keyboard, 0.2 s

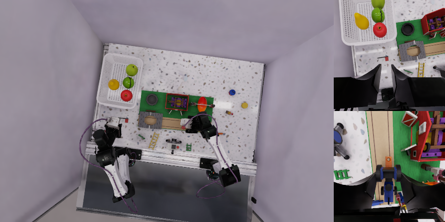R 145 1345 -31, -60 79 13, 14 -5 99, 56. L -291 1191 -31, 19 65 74, 97 0 -25, 27. Camera 1429, -1 100 4, 100 1 0

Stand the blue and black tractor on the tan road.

R> x11
